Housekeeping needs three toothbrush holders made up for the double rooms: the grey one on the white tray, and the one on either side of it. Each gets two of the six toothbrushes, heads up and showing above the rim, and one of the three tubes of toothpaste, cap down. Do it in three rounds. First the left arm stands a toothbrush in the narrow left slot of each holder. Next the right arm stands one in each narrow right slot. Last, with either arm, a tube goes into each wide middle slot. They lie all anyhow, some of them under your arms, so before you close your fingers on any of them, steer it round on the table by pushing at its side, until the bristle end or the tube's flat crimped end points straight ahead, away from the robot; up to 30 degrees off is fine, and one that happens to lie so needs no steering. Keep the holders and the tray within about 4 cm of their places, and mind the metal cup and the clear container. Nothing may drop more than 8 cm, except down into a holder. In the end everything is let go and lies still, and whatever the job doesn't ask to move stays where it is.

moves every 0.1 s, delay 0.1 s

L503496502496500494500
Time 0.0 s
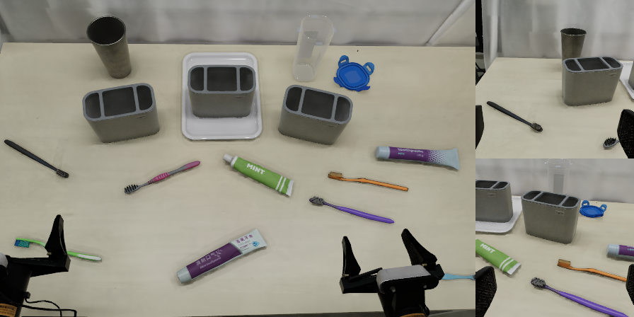C565 R567673295490529595599494512100 L420668299496522597600502503100

L505491505491500488500
L510485511485499479500
L514483516481497473500
L518485522477495470500
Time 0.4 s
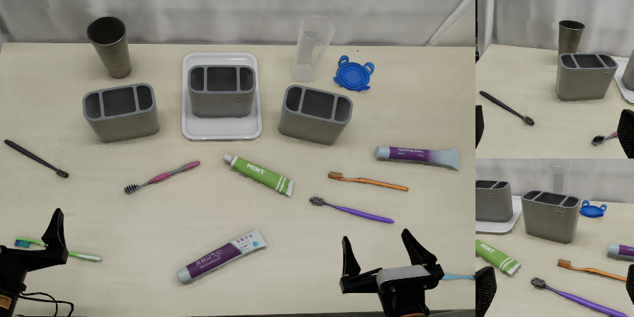C565 R567673295490529595599494512100 L421664301499533594599491504100

L521488527475494470500
L525493532474491472500
L527497535473488473500
L528504539472485477500
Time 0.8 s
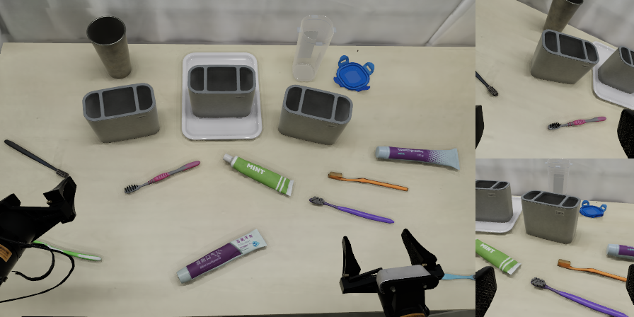C565 R567673295490529595599494512100 L429659310508558581591463517100

L530510540471485479500
L537520541470483481500
L541527541470482482500
L545537539470479485500
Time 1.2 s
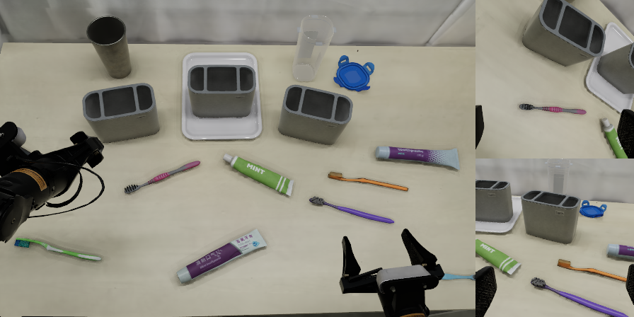C565 R567673295490529595599494512100 L440662325510579560577455546100

L547544537469478488500
L548552530471478492500
L547557525472478494500
L544563517474479498500
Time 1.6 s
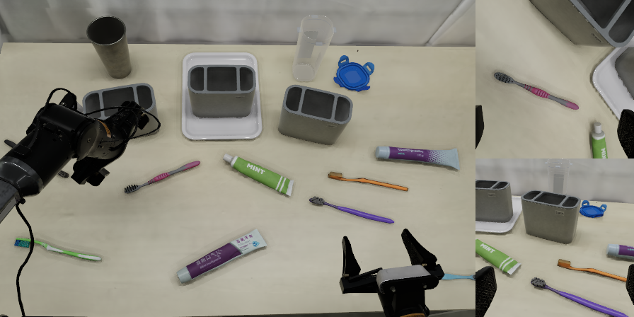C565 R567673295490529595599494512100 L455677338508594533558468575100

L542565512475479500500
L535561504479482502500
L529556499482484502500
L519543496487489502500
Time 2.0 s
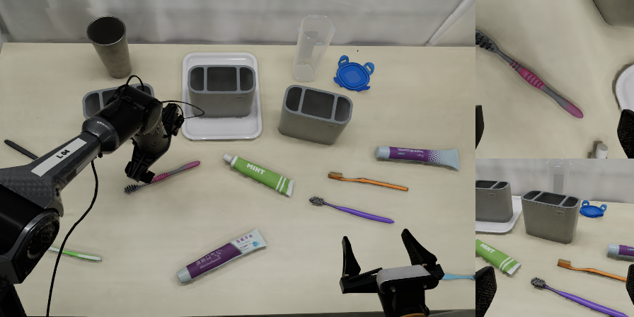C565 R567673295490529595599494512100 L469698343502599511540489591100

L513532495491492502500
L507518495495495501500
L504508495497497500500
L502502496
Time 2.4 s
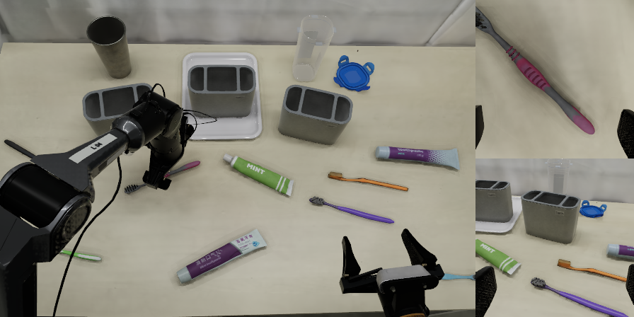C565 R567673295490529595599494512100 L472708342499600503533498594100

L502501497
L501501497
L501501497
L501501497
L501501498
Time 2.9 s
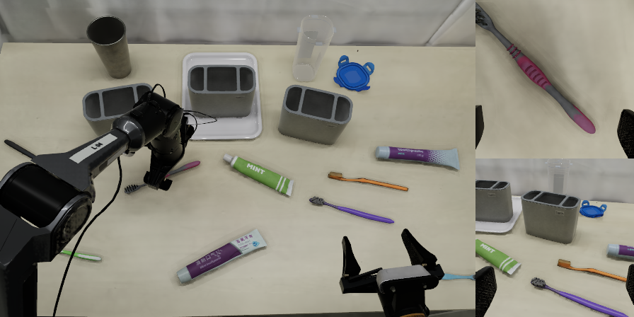C565 R567673295490529595599495512100 L473709342500600502532498595100

L500501498
hold
hold
hold
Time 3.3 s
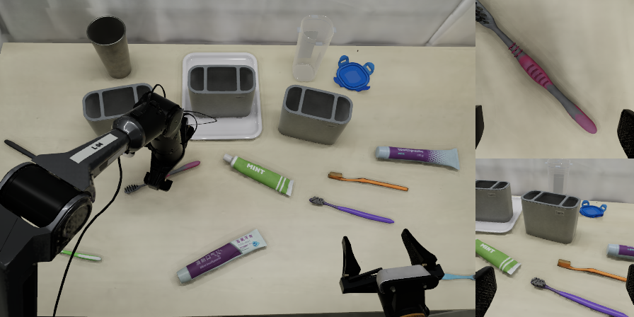C565 R567673295490529595599495512100 L473709342500600502532498595100

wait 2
L501511499
L501522497
L501526498
L501526500
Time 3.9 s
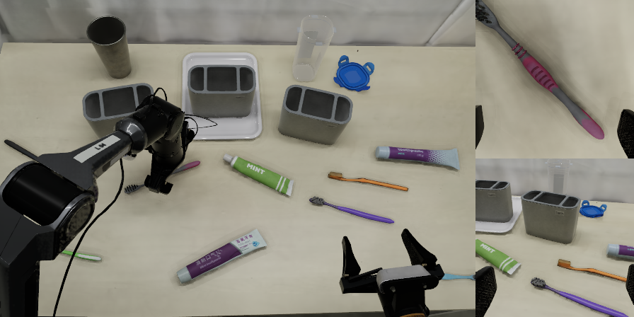C565 R567673295490529595599495512100 L473712340499600500532500595100

L501520501
L501515502
L501512501
L501511501
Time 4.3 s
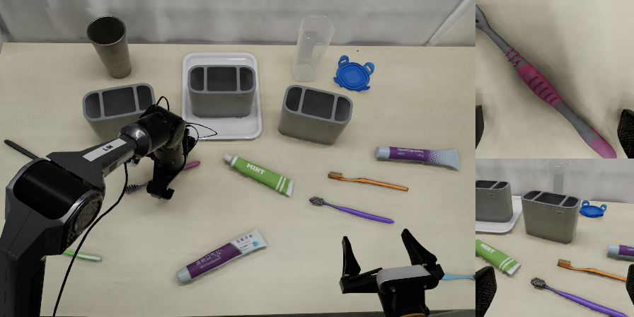C565 R567673295490529595599495512100 L473718340499600500532500595100

L501510501
L501510501
L500508501
L500508501
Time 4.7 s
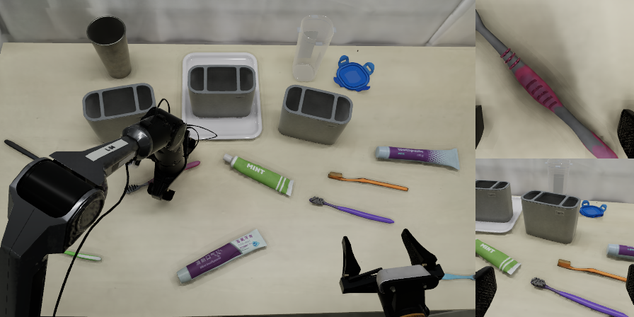C565 R567673295490529595599495512100 L473720340499600500532500595100

L500507501
L500508501
L500508501
L500508501
L500507501
L500507501
L500508501
L501507501
L500507501
L500507501
L500507501
L500502501
L500496501
L503496496
L506497490
L508497482500507500500
L509497477500513500500
L507498469501521500500
L505498463501527500500
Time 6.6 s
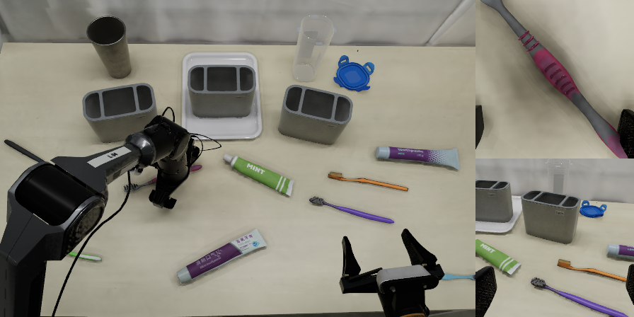C565 R567673295490529595599495512100 L475720334499600500539501592100

L499498459501530500500
L494498459501531500500
L487498461501531500500
L482498464501531500500
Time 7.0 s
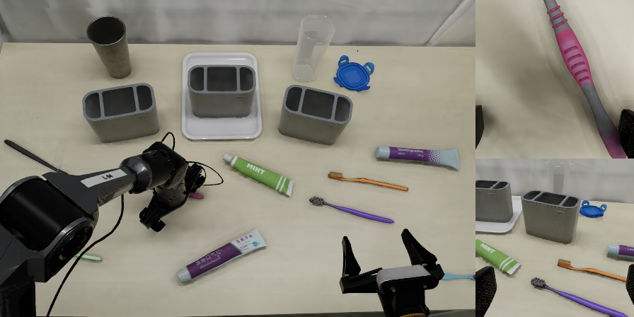C565 R567673295490529595599495512100 L474720321499600500566501575100

L476498467501531500500
L472498470501530500500
L468498475501530500500
L465498479501529499500
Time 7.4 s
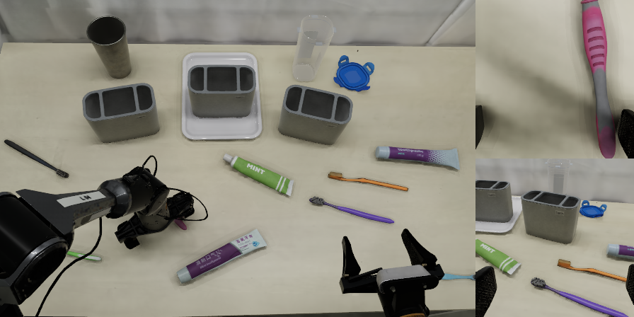C565 R567673295490529595599495512100 L465720309499600500587501549100

L461498485502528499500
L460498489502528499500
L460498495502526500500
L461498499502525500500
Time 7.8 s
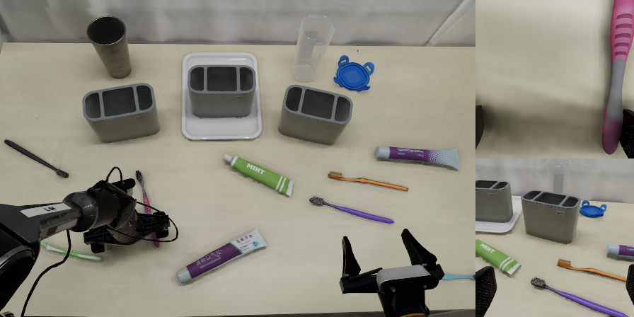C565 R567673295490529595599495512100 L452720304499600499598501520100

L468498502502519500500
L475497503502515500500
L492497510502508500500
L506497516502505499500
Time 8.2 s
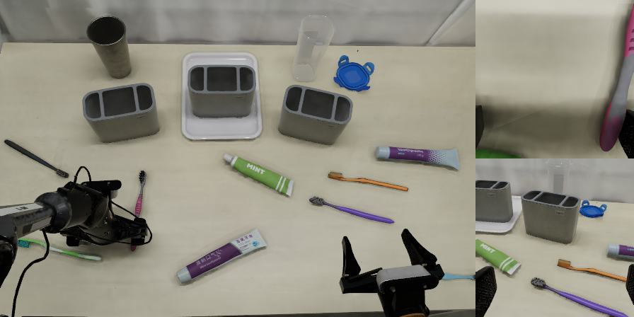C565 R567673295490529595599495512100 L443720304499600499600501501100

L516497528
L520497535
L520497538
L518497537
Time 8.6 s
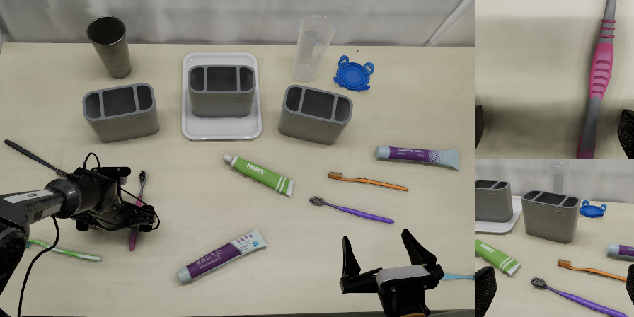C565 R567673295490529595599495512100 L447719313501600502600499498100

L514498532
L512498527
L507498516
L503498507
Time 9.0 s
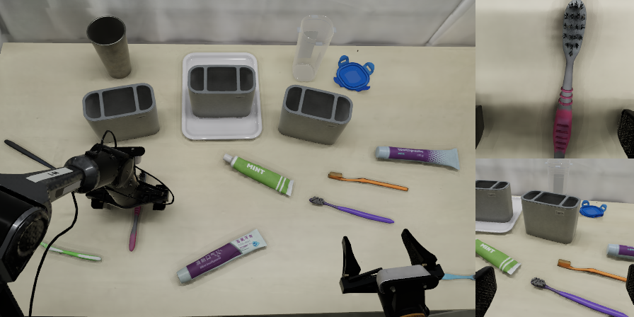C565 R567673295490529595599495512100 L453720323501600502600499498100

L500498502
hold
L500498501
L500498501
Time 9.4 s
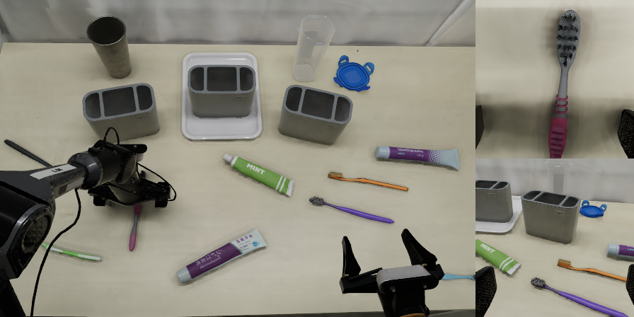C565 R567673295490529595599495512100 L453720324501600501600499498100

L500498501
hold
hold
hold
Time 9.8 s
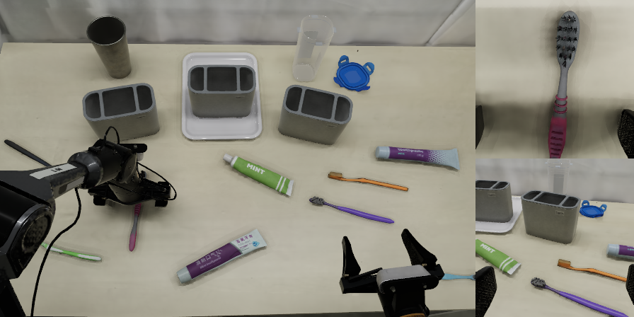C565 R567673295490529595599495512100 L453719324500600501600500498100

L502499501500502500460
L505499501500505500460
L504499501500505500460
L503500500500504501460
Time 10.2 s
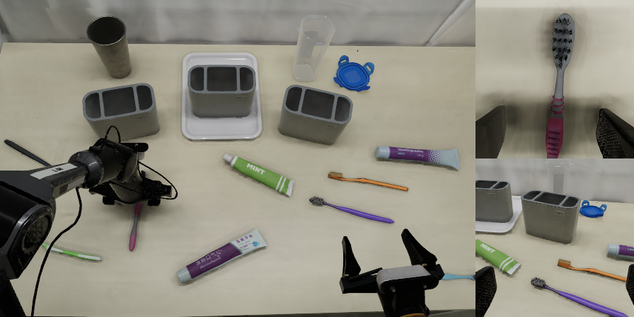C565 R567673295490529595599495512100 L454719325501600501600499497060

L501501499500502501460
L500502499500501500464
L499502499500501500480
L499502500500501500490
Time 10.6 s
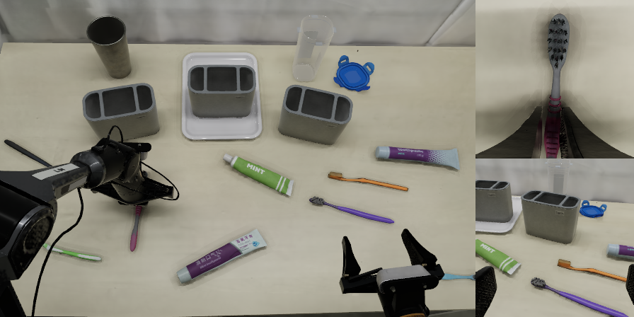C565 R567673295490529595599495512100 L455719325501600501600500495011

L499501500500500500490
L499501499500500500490
L499502499
hold
L507488508503502499490
L515476516507505498490
L532463534515509494490
L546453547523513491490
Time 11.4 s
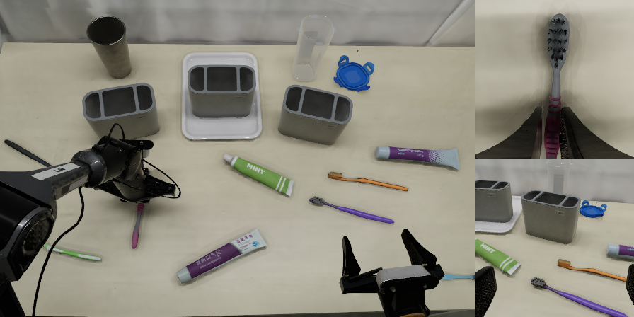C565 R567673295490529595599495512100 L457716327502600504600498492011

L557449552527514489490
L562448553529515488490
L565445550529514487490
L566442547530514487490
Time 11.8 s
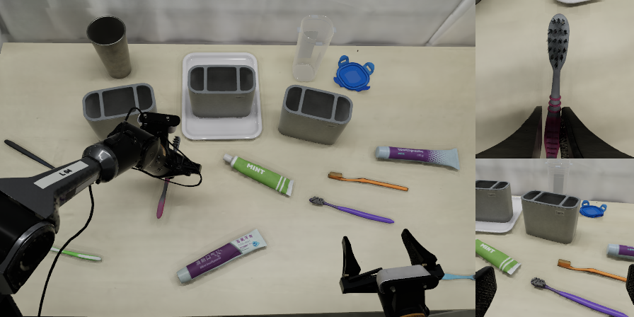C565 R567673295490529595599495512100 L474704341515595527597491476011

L567439542529514486490
L568437538529514486490
L568435533528513486490
L567435528527512485490
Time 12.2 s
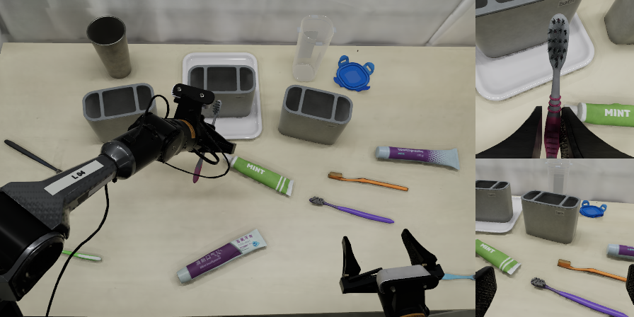C565 R567673295490529595599495512100 L495688354534580549590488457011

L561438524525510486490
L555440521523509487490
L542451517518506489490
L532459515514504491490
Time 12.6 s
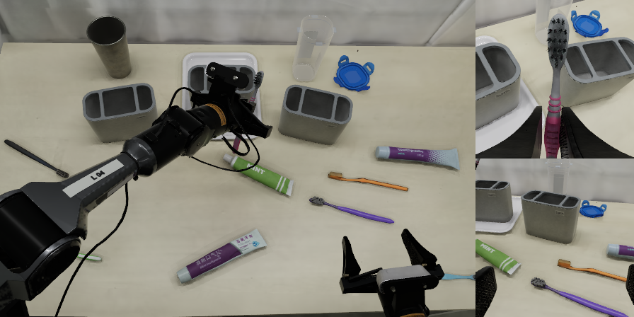C565 R567673295490529595599495512100 L514672361551561561582487445011

L519472510509502494490
L511481506506501496490
L506486502504501497490
L505487502503501497490
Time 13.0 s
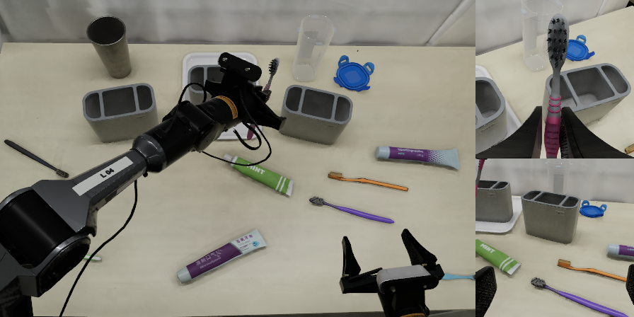C565 R567673295490529595599495512100 L520667363554554564580488442011

L505486501503500497490
L505486501503500496490
L504488501502500496490
L503491501
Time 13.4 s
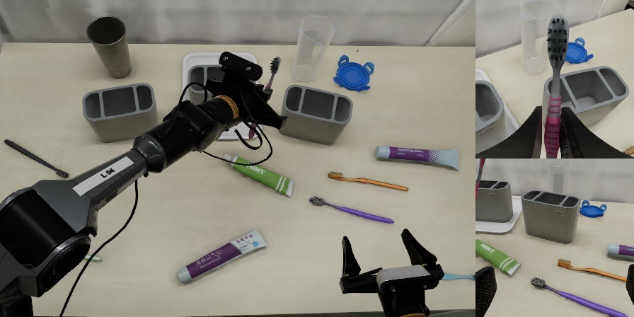C565 R567673295490529595599495512100 L520666364555553564580488441011

L502493500
L500496500
L500497500
L500498500
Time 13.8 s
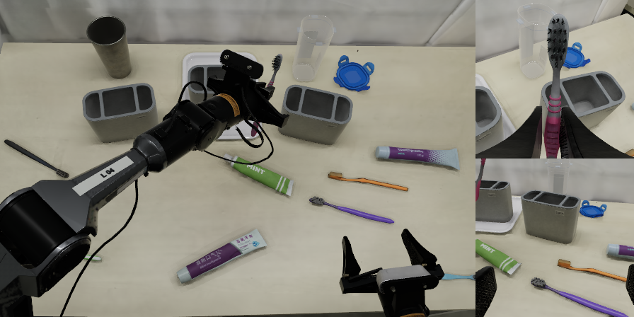C565 R567673295490529595599495512100 L521665364556551565580487441011

L500498500
hold
hold
hold
hold
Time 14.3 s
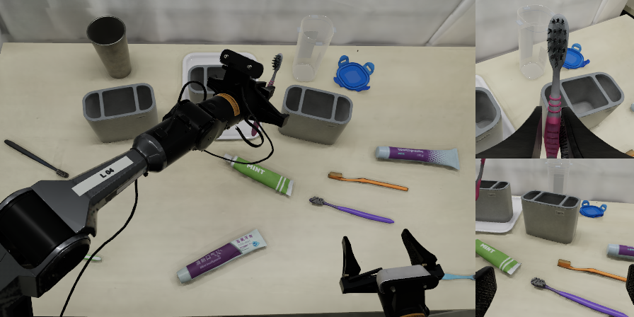C565 R567673295490529595599495512100 L521664364557551565580487441011

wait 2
L508493511503499498490
L517486522506499495490
L526482534510499492490
L531485540512500490490
L532492540513500489490
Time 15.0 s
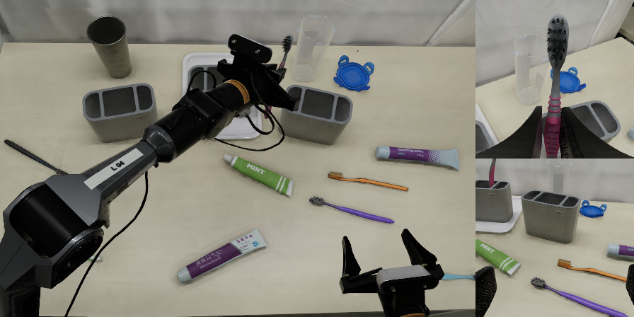C565 R567673295490529595599495512100 L527657371560541569579486440011

L530497538513500489490
L523508531510500492490
L518515524507500494490
L511528516504500497490
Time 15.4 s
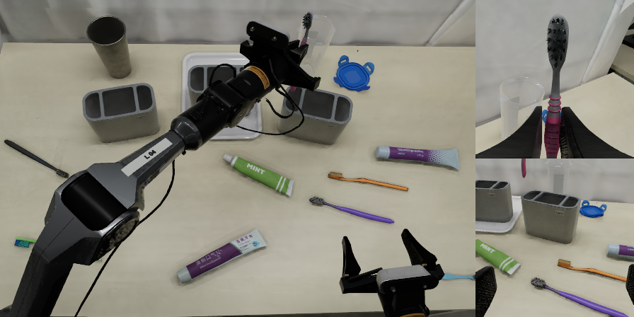C565 R567673295490529595599495512100 L538655383564523573577485438011

L508536511
L504539507
L502539503
L501540500
